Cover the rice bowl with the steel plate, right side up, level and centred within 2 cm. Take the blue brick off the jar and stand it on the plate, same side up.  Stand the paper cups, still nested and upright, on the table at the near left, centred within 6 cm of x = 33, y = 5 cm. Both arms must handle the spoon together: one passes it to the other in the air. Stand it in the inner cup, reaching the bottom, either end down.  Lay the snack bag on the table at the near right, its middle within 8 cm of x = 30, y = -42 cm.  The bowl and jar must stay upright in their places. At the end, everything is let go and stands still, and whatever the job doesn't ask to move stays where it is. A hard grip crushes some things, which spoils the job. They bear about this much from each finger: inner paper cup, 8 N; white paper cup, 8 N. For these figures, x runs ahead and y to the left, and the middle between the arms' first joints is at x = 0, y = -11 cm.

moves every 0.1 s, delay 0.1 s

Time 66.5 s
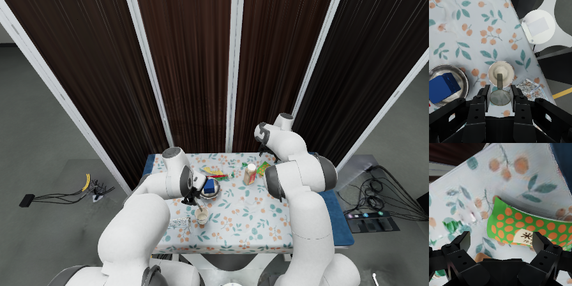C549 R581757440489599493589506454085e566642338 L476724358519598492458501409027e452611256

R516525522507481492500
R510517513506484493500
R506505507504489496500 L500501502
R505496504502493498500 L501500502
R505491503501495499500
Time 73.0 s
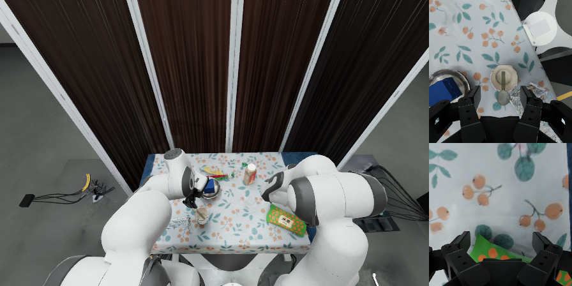C549 R588768375500600499599499483085e574616307 L478727359520597491457501410055e452610259

R503468506501505501500 L494493498
R503471505501505501500 L498496498
R503476504501505500500 L500499498
R503480504501505500500 L502501498
R503484504500505500500 L501503499
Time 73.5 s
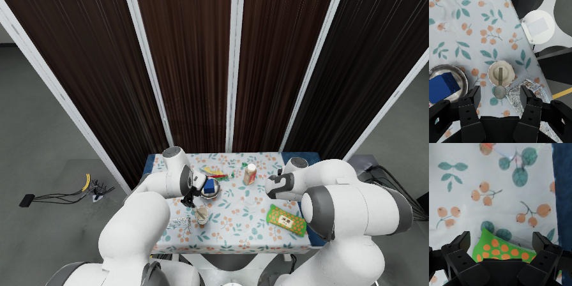C549 R588759376500600499598500482085e578612299 L476724359519598491458500409055e452611257

R503486504500504500500 L500503499
R504487504500504500500 L499503499
R504486505501505500500 L499503499
R505486506501505500500 L500503500
R505488506501505500500
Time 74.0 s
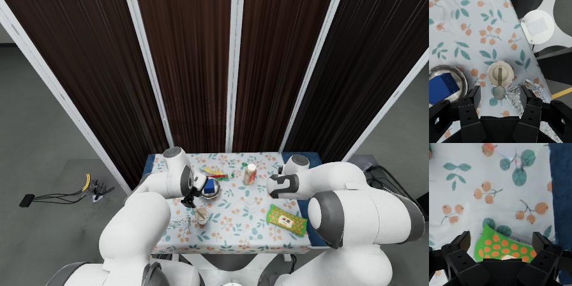C549 R587755376500600499599500483085e581611294 L477725358519598491458499409055e453611257

R505491505501505500500 Le505500500
R505494505501505500500 Le505500500
R505496505500505500500
R505496504500505500500 L502500501
R505496505500505500500 L503500501
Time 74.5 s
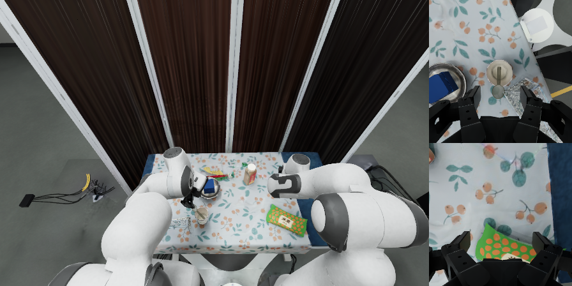C549 R587753376500600499598500482085e582611292 L476725358517598491458499409055e453611257

R505496505501504500500 L503500501
R503496505 L502500501
R501497505
R500498504
R500500503
